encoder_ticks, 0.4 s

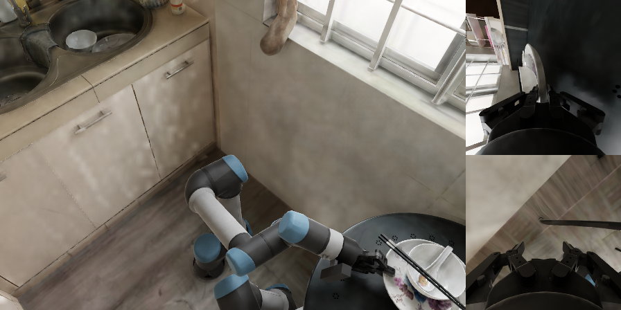R joints -204 -117 116 -88 -89 18, 325 -244 308, 0 1 -100, -66 -75 -1, 85. L joints -283 -99 73 -126 -52 72, 165 -305 755, 43 -82 -37, -17 33 -93, 16. Camera -330 -241 1693, 41 42 -81, 71 -70 0
-268,713,3364,1047,1031,2249,85,-1174,917,2880,615,1453,2872,16

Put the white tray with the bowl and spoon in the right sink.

-268,713,3364,1047,1031,2249,85,-1166,906,2882,619,1445,2876,16
